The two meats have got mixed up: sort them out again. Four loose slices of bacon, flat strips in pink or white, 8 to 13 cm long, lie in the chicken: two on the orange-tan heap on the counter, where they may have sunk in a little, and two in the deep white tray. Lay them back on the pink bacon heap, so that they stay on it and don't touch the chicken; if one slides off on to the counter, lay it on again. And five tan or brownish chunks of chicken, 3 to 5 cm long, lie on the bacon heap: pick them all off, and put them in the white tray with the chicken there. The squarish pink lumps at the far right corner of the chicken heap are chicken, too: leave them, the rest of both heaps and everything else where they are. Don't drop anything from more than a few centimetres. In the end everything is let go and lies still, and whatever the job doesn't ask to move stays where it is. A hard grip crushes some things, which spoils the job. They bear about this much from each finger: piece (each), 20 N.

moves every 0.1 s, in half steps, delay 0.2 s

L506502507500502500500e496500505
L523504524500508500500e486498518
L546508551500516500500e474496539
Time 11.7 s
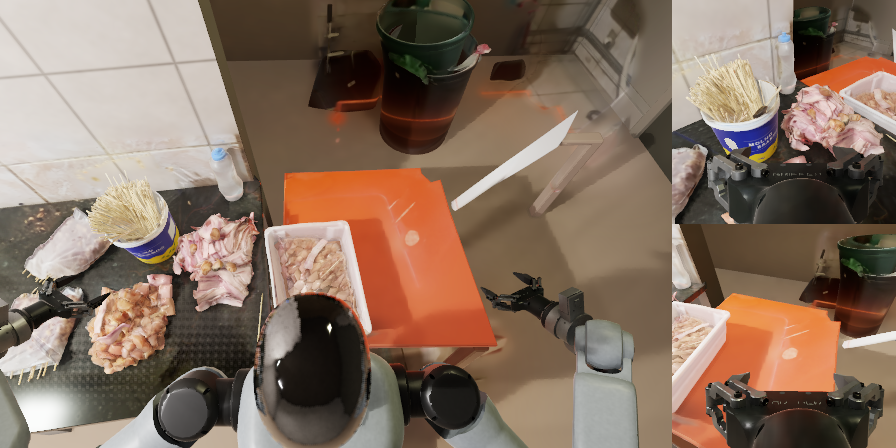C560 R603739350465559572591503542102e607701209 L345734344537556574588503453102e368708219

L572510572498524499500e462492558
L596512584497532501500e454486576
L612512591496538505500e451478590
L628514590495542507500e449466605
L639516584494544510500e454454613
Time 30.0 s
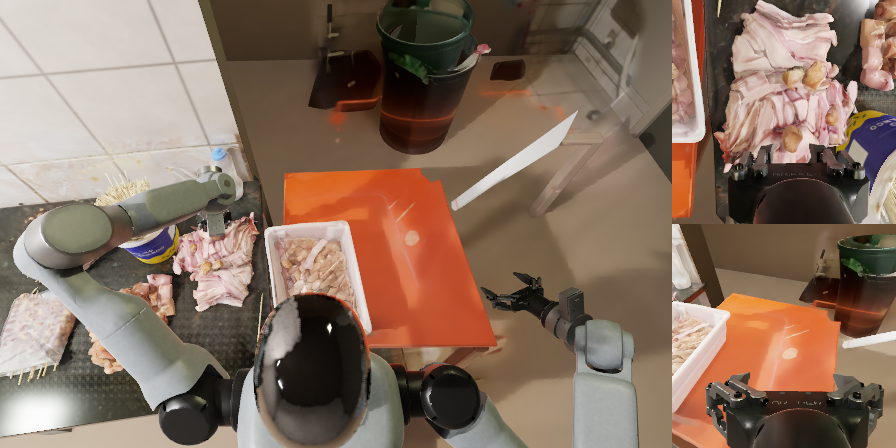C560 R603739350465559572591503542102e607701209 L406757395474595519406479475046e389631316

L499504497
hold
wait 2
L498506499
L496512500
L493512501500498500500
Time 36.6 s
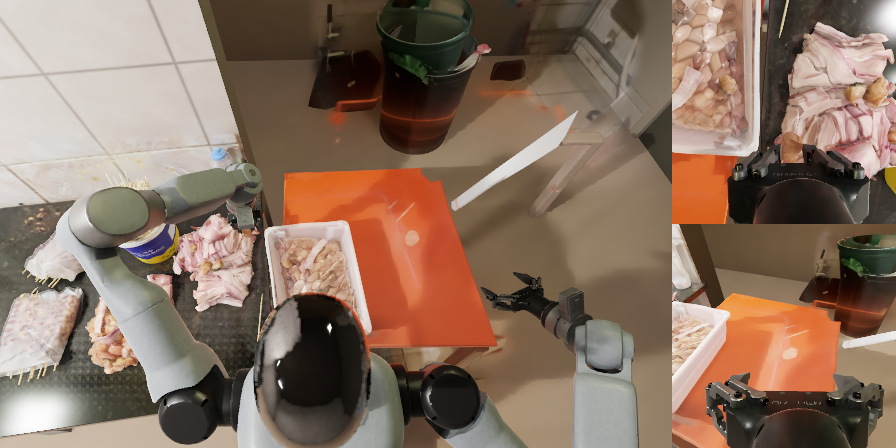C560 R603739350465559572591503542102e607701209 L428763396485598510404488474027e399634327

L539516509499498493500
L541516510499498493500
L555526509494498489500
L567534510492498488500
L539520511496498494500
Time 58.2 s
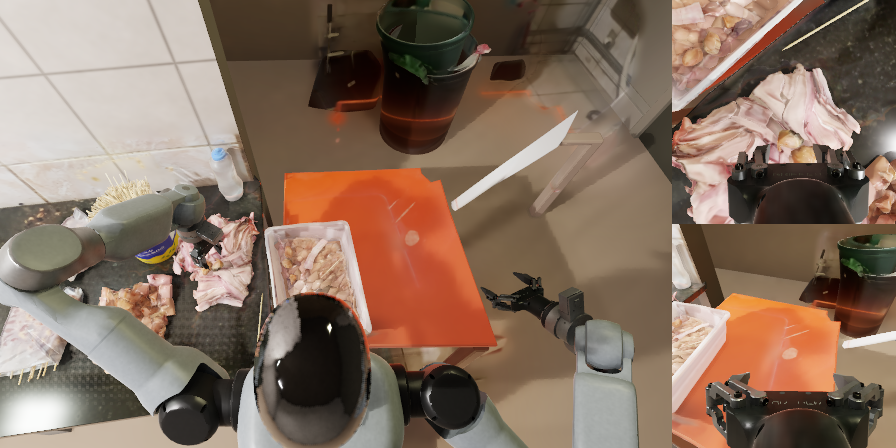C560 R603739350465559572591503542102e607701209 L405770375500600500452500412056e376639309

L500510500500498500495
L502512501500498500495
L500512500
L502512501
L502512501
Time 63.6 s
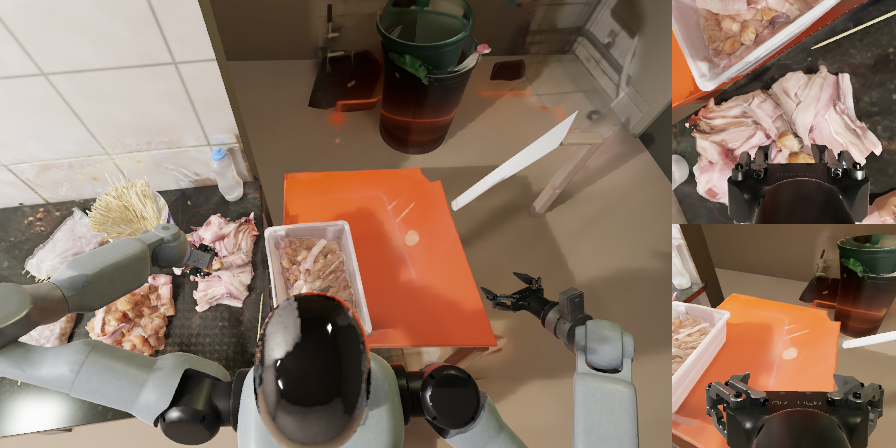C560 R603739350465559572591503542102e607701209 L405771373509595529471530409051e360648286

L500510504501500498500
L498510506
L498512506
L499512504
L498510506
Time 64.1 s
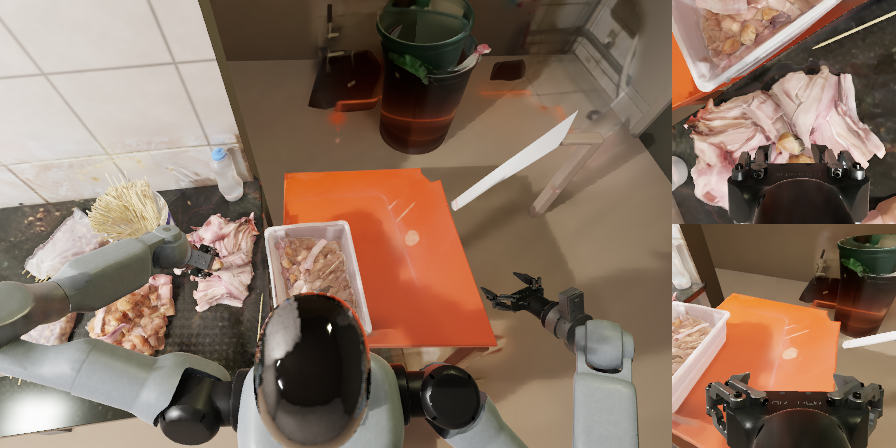C560 R603739350465559572591503542102e607701209 L406774373510595529471531409051e360649287

L498510506
L498510506
L499510508
L499510508
L500500500
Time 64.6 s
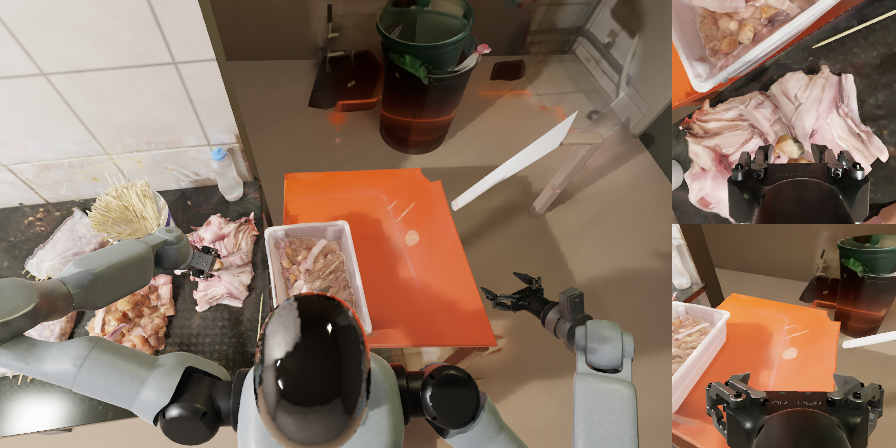C560 R603739350465559572591503542102e607701209 L406776374510595529471531409051e360650289

L500500500
hold
hold
hold
L500498500500500500495
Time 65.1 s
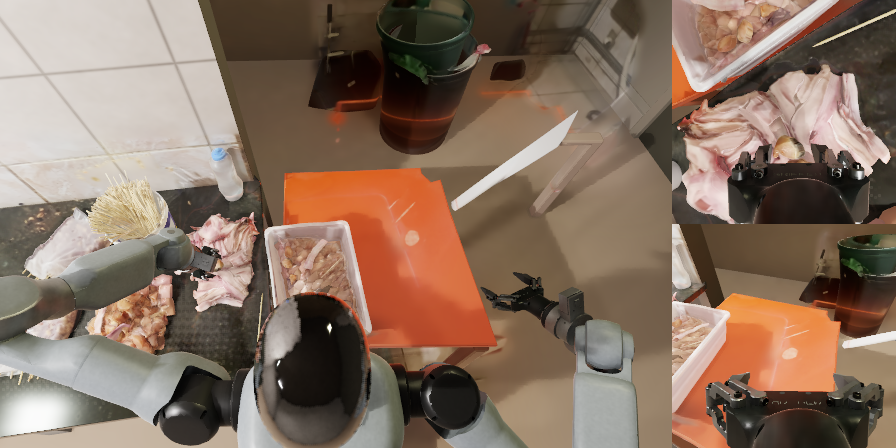C560 R603739350465559572591503542102e607701209 L406777374510595529471531409051e360650291

L500496500500500500495
L500496500500500500494
L499498497498500499494
L499500497498500499494
L500498500500500500494
L498500499500500500494
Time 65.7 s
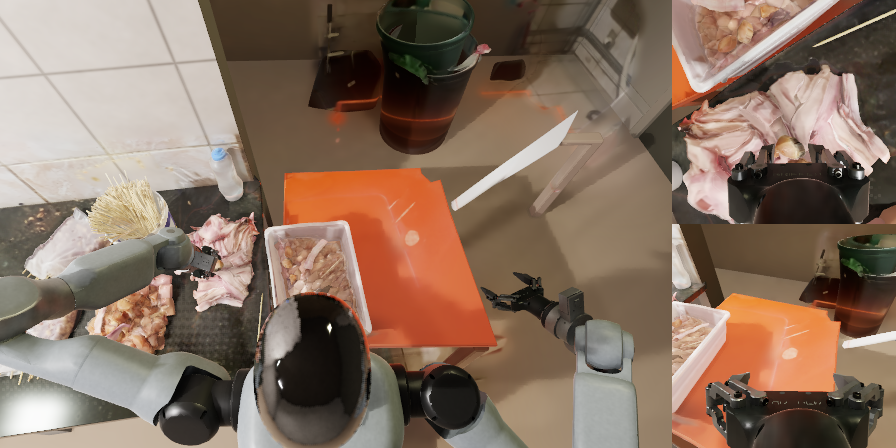C560 R603739350465559572591503542102e607701209 L406777374510595529471531409043e360650290

L498500499500500500494
L499502497500500500494
L501500498500500500494
L501500498500500500494
L501500498500500500494
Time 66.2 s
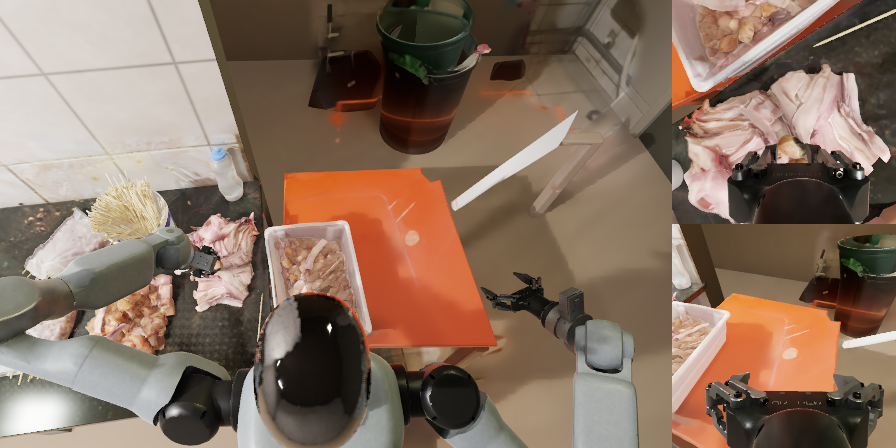C560 R603739350465559572591503542102e607701209 L406777374510595529471531409035e360650290

L500500500500500500495
L500498500500500500507
L501494498
L500484496
L499478493
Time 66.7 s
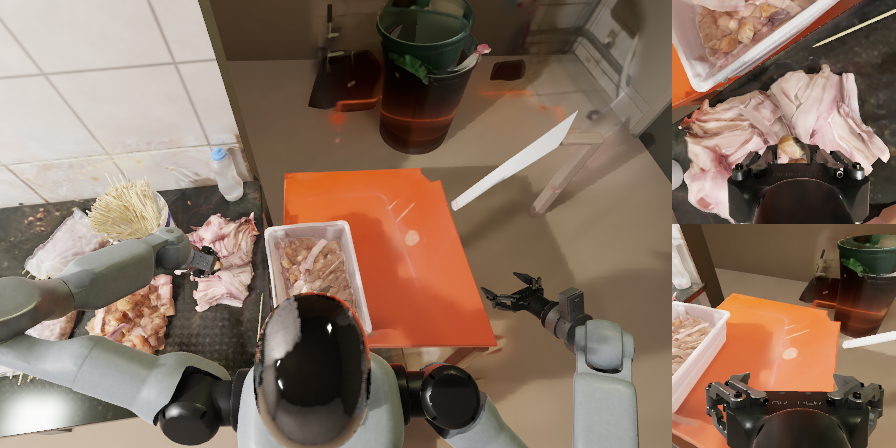C560 R603739350465559572591503542102e607701209 L406777374510595529471531409033e360650290

L498458495
L500440494
L502458501
L502488501
hold
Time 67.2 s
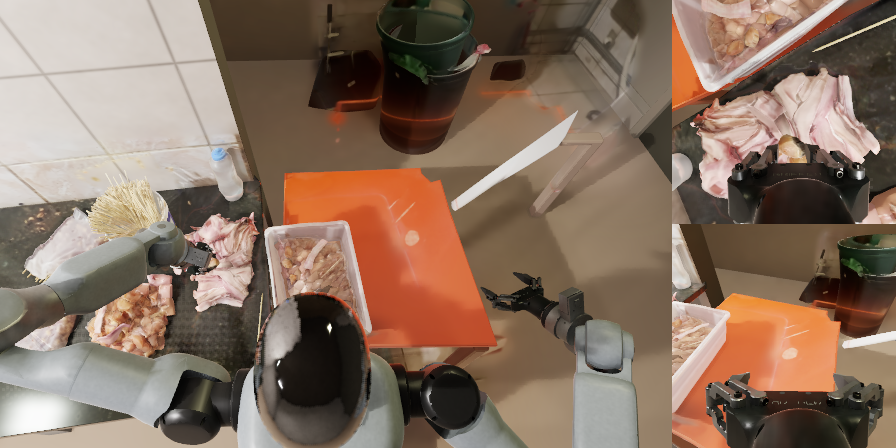C560 R603739350465559572591503542102e607701209 L405767373510595529472531409033e360647284

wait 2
L503484499
L504468500
L522474505499506502500
L540490503499512502500
L543500500499526504500
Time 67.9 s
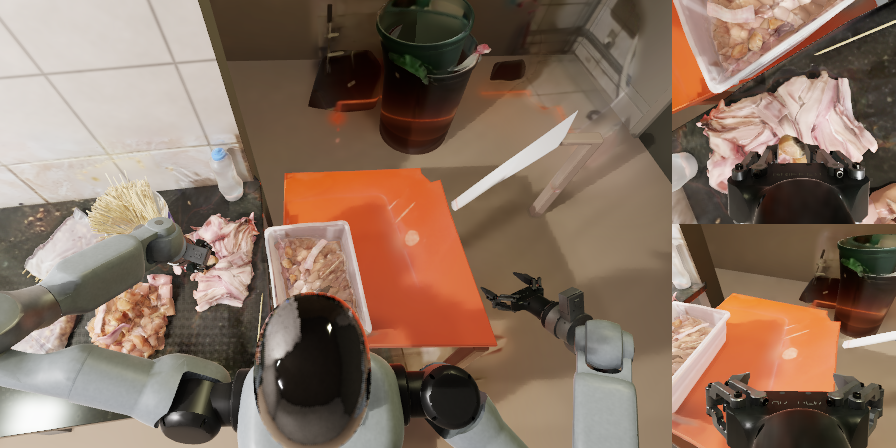C560 R603739350465559572591503542102e607701209 L407763373510595529471530409033e361645283

L539504500498534506500
L542506504497534507500
L547508506497534507507
L552510506499536508500
L500500500500500500500
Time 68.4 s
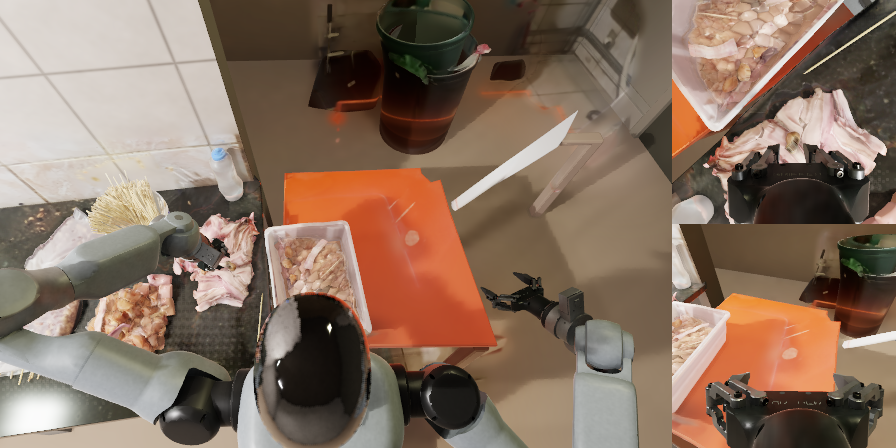C560 R603739350465559572591503542102e607701209 L418764372512597523447526419030e366641291

L500500500500500500507
L506504500499508502500
L509500504
L500498504502500501507
L500498506
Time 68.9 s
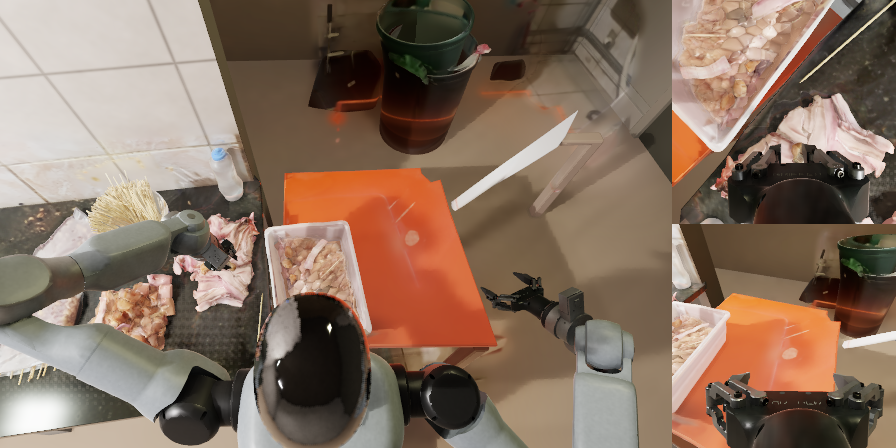C560 R603739350465559572591503542102e607701209 L422765371512597520439523424027e369639296

L500498504
L501498503501500498507
hold
hold
L499500504502500501507
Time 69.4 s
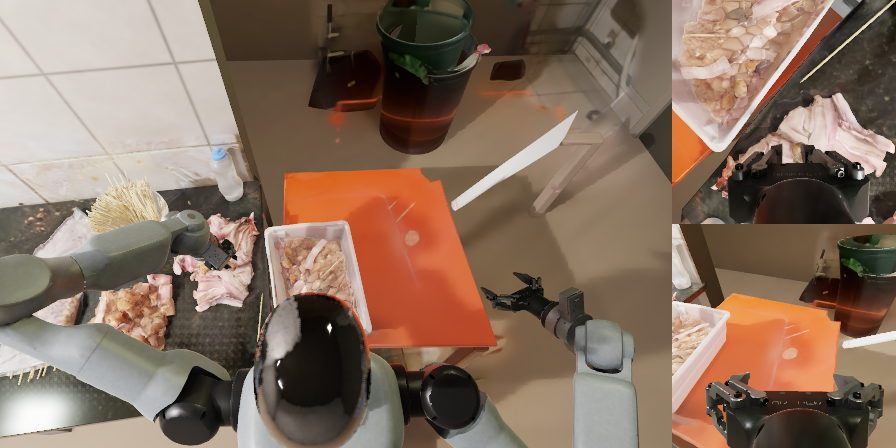C560 R603739350465559572591503542102e607701209 L422765371512597521439523425023e369639296

hold
hold
L501500498500500500507
hold
hold
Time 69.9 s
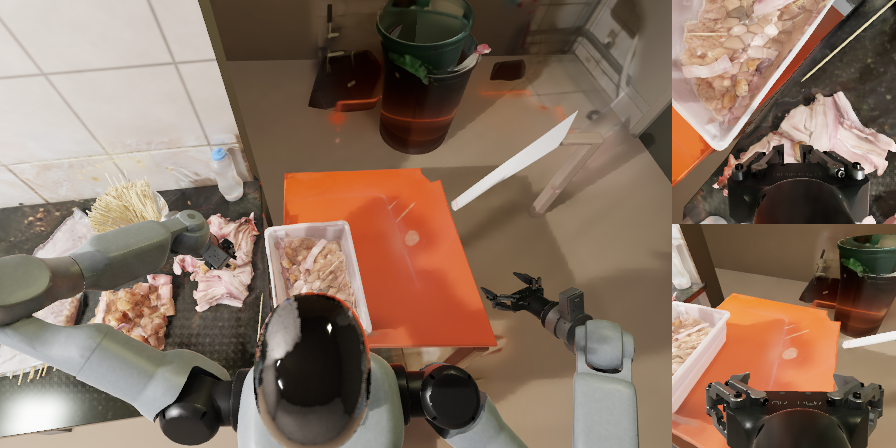C560 R603739350465559572591503542102e607701209 L421765372512597521439524425020e369639296

L501502498498500499507
hold
hold
L500500500500500500507
hold
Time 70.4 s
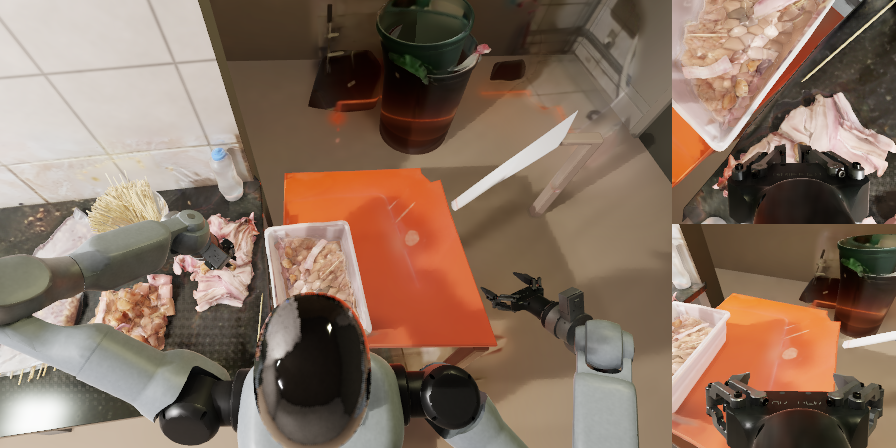C560 R603739350465559572591503542102e607701209 L422765372512597521439524425016e369639296

hold
L500500500500500500507
hold
hold
L500500500500500500507
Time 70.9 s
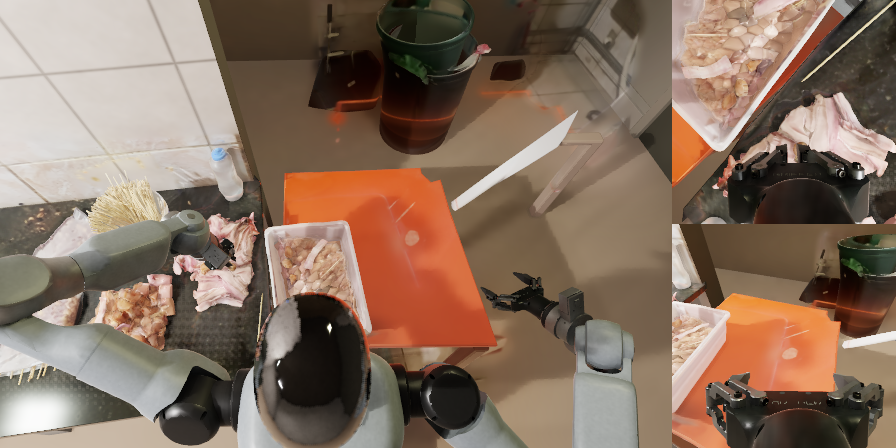C560 R603739350465559572591503542102e607701209 L422765372512597521439524425012e369639296

hold
hold
hold
hold
L493504506494498504539
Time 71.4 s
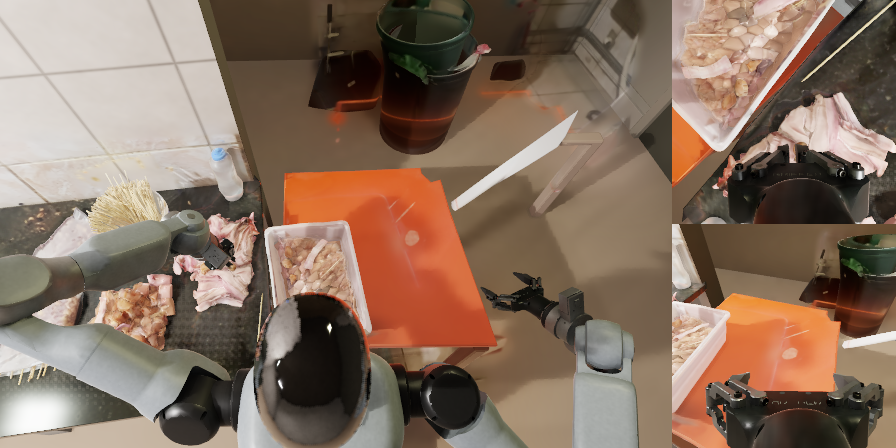C560 R603739350465559572591503542102e607701209 L422765372512597521439524425009e369639296

L485508509485498509539
L477512519480500513527
L476512523480498513508
L480510522485498511500
L489510517491500505500
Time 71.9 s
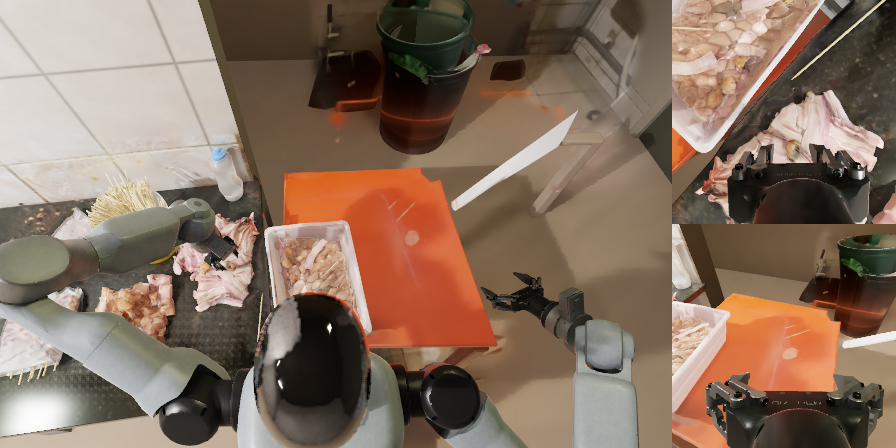C560 R603739350465559572591503542102e607701209 L419767373505599509438510422046e374637304

L492512510497500503500
L494512504
L496512505497500503500
L497512507
L497510507497500501500
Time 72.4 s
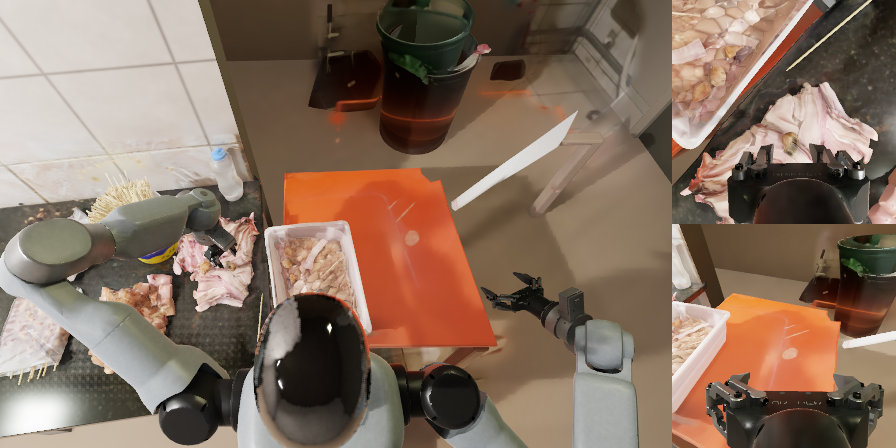C560 R603739350465559572591503542102e607701209 L416771375501600502439503421047e379637312

L499508504
L499504504
hold
hold
hold
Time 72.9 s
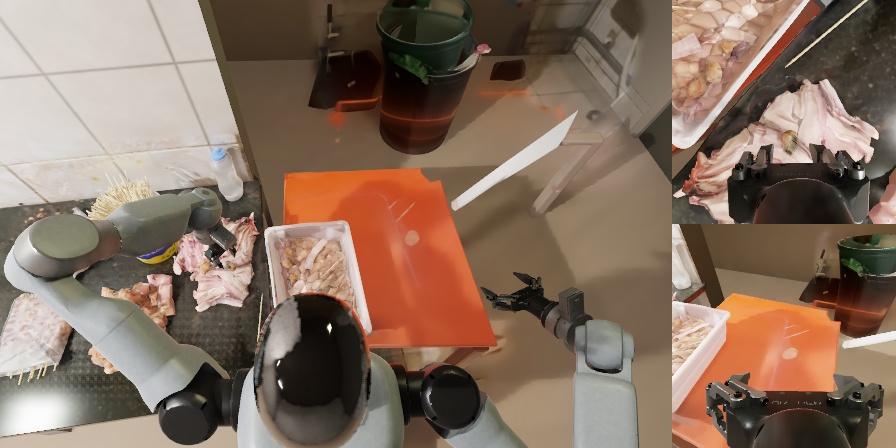C560 R603739350465559572591503542102e607701209 L415773376500600501439501421047e381638315

hold
L504500501500508506500
L504500500499514513500
L505500498498524516500
L504502495496530520500
L507502494495530522500
L507502492495530522500
L505502493495532522500
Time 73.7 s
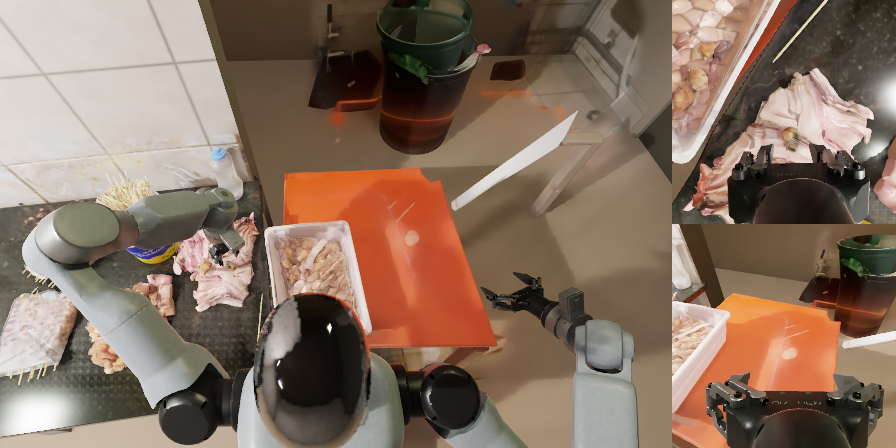C560 R603739350465559572591503542102e607701209 L415773377489599501428492431047e388635320

L505502493495532522500
L507506494496528520500
L507512492495524517500
L503510493497514512500
L502504494499504504500
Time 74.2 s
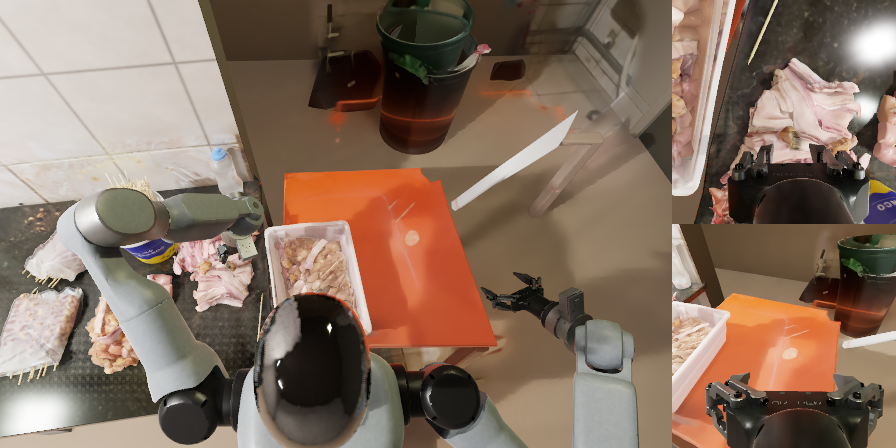C560 R603739350465559572591503542102e607701209 L417773376469595504414474456047e402632328

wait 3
L497504497
L494510498
L494510500
L492512499
L490512503
